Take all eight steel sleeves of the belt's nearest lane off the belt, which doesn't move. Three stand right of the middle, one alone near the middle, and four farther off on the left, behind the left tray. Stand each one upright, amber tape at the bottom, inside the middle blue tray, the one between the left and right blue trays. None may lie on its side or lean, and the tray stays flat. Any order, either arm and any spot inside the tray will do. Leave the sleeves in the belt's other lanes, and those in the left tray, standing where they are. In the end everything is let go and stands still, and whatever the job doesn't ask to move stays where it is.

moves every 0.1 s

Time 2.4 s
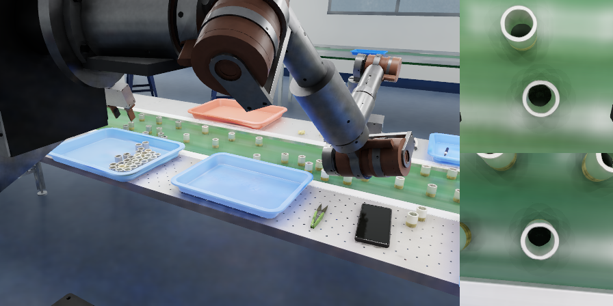C522 R585606497511597523591500458068e553568414 L395606611519591537589500454067e351577524

R500502499500500500481 L501503499500500500481
R500504499500500500482 L501507499500500500482
R500512499500500500489 L501513499500500500490
R501518499500500500493 L501519498500500500493
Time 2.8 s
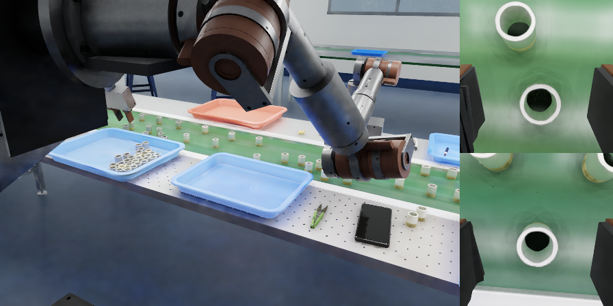C522 R586609497511597523590500457046e553569414 L396610612519591537589500454046e350578523

R500520499 L500521498
R499519499 L499520499
R500513499 L499513499
R500507499 L500506499
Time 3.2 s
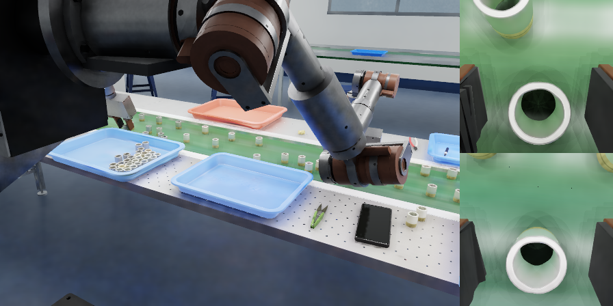C522 R586616497511597523590500457045e552571412 L396617611519591537589500454044e349580520

R500503500500500500469 L501503500500500500470
R500502499500500500469 L500502500500500500470
R500501499500500500490 L500501500500500500490
R500500500500500500490 L500500500500500500491
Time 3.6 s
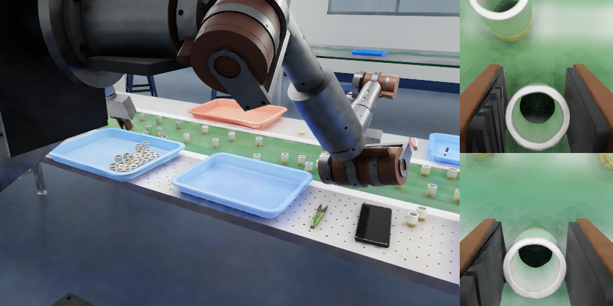C522 R586616497511597523590500457024e551571412 L396617611519591537589500454024e349580520

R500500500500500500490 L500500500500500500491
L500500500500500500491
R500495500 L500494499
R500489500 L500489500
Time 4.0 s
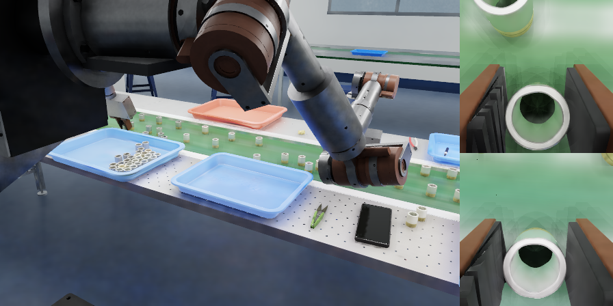C522 R585616497511597523590500457024e552571412 L396616611519591537589500454024e349580521

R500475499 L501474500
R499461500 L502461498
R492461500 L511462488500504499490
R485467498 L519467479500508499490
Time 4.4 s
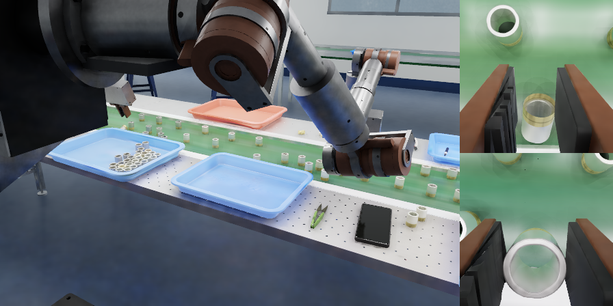C522 R583601496511597522590500457024e553568415 L398602607520591536587500451015e353577522

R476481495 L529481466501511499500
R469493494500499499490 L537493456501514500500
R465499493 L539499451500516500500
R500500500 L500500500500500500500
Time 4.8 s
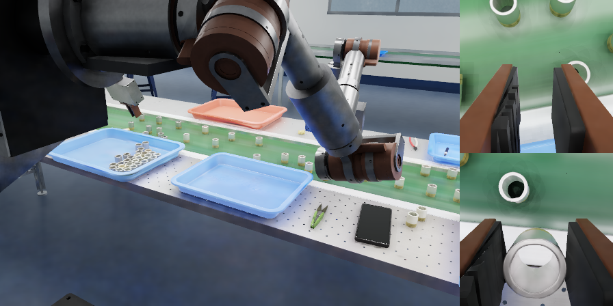C522 R572598494511597523591499458024e550570415 L411599592527591532577500436014e358578516

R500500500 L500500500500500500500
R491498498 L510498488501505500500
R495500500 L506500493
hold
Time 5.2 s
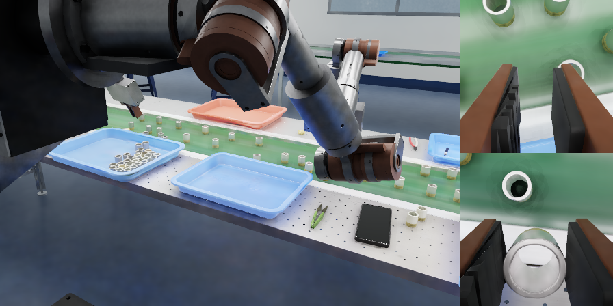C522 R571597494511597523591499459024e550570415 L413598590528591532576500435013e358579516

hold
hold
R498500500 L500499501499501500500
R497500499 L500499501499503500500
R490500498 L498500501498511502500
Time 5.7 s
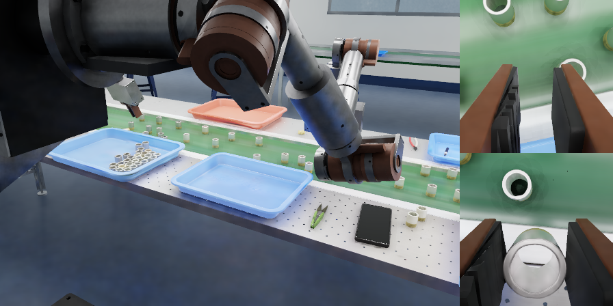C522 R570597493511597523591499458024e549571414 L413598590528591529572500431013e357578518

R484500496 L495501501496518504500e486491525
R477500495 L493499503496523506505e484486532
R473500494 L492499505496528508505
R472501493500498500490 L492498505496529508505
